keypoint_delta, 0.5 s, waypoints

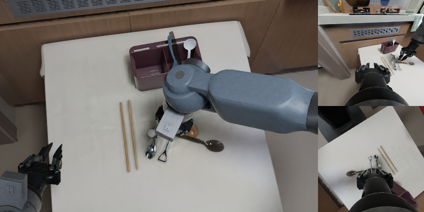R 27 1090 331, -10 100 -1, -90 -8 44, 21. L -242 978 260, 13 65 75, 99 0 -17, 22. Camera 1154, 0 94 35, 100 0 0

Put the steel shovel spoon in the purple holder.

R487516488530498502518505497 L500500500496500500505500499
